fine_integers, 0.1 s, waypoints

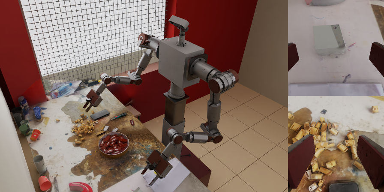R 613 -413 145, 73 0 -68, 2 -100 2, 47. L 544 417 130, 72 1 -69, 0 -100 -2, 84. Base. Camera 1024 1133 1316, -44 -70 -56, -84 54 0
61336,-41325,14493,28724,458,12420,4670,54403,41706,13030,-28728,133,-12304,8400,0,0,0

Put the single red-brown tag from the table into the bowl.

61375,-41339,14476,28793,439,12314,4596,54346,41668,13062,-28751,193,-12271,8400,1375,684,0
